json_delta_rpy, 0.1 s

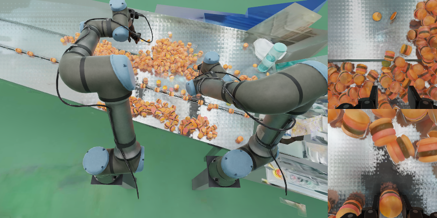R 487 -213 13, 0 0 -100, -10 -99 0, 32. L 751 221 183, 29 -9 -95, -30 -95 0, 43. Camera -163 15 999, 47 0 -88, 2 -100 1

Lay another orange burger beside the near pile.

{"right": {"position": {"x": -0.5, "y": -0.2, "z": 10.0}, "grip": 0.00}}
